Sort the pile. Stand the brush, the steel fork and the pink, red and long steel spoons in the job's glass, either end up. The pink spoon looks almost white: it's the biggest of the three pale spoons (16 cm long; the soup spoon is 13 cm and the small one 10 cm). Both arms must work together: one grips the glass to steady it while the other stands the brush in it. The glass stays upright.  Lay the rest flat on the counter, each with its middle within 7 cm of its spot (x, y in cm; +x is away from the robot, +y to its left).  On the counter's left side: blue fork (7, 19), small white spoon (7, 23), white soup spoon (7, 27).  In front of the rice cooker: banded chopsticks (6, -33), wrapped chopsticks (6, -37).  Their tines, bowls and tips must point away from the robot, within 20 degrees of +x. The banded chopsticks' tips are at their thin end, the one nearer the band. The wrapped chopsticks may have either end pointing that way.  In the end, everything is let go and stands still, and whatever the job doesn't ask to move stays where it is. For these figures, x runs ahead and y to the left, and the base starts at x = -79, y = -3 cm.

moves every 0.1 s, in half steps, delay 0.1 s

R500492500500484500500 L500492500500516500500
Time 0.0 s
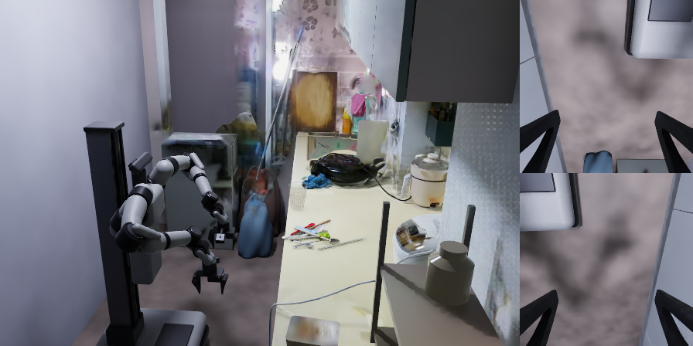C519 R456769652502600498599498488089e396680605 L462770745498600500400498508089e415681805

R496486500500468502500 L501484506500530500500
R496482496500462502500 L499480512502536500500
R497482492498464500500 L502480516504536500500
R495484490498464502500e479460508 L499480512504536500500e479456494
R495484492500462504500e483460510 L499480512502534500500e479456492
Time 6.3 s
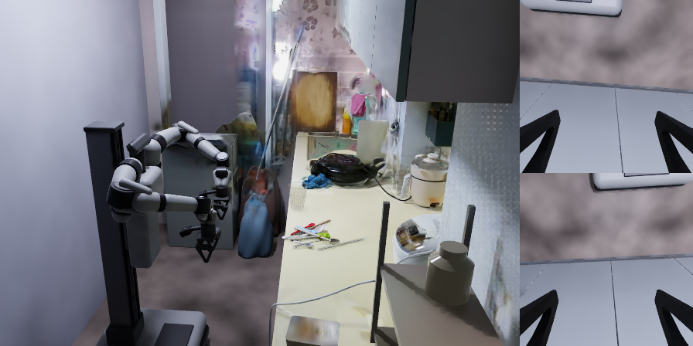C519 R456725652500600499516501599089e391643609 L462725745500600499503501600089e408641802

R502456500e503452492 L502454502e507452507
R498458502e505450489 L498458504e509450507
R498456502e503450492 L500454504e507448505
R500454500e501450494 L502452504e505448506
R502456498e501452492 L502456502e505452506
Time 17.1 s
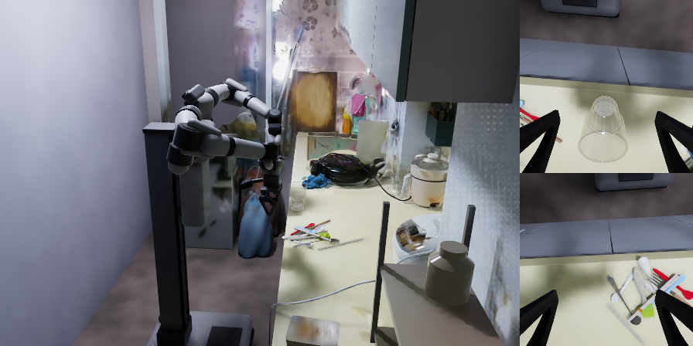C519 R517675647500600500516500599089e451593603 L523675739500600499503501600089e468592796

B519500500
B519500500
B519500500
B519500500
B519500500
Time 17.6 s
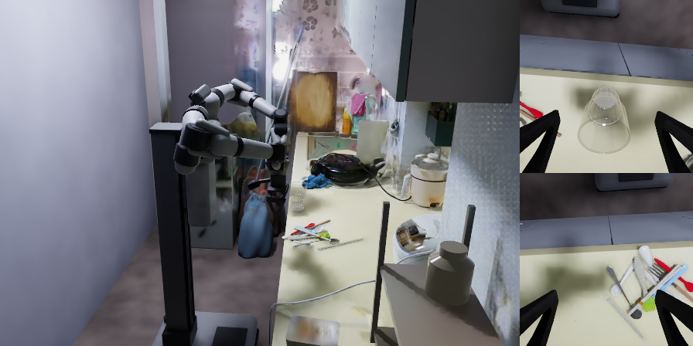C519 R523675646500600500516500599089e458593603 L529675739500600499503501600089e475592796

B519500500
B519500500
B519500500
B519500500
B519500500
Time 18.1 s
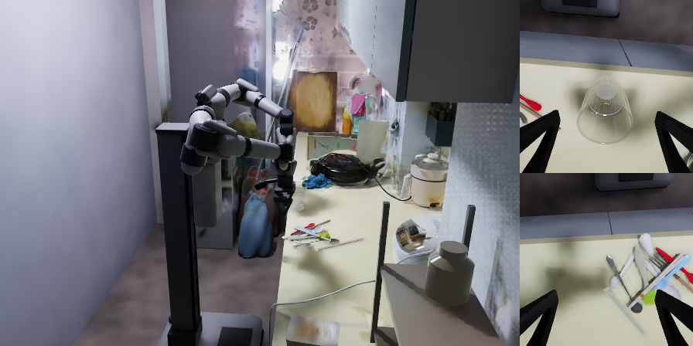C519 R529675645500600500516500599089e464593602 L535675738500600499503501600089e481592795

B519500500
B519500500
B519500500
B520500500
B515500500
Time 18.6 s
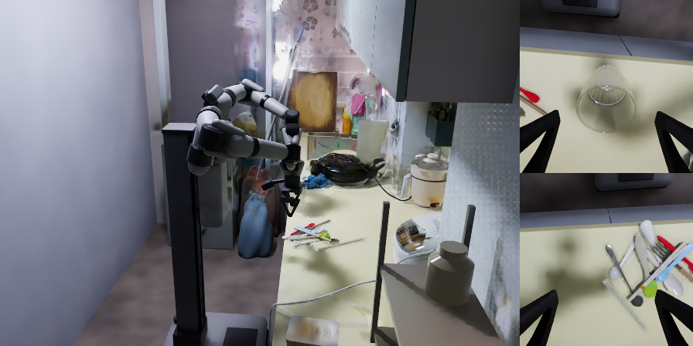C519 R535675645500600500516500599089e470593602 L541675738500600499503501600089e487592795

B510500500
hold
hold
hold
hold
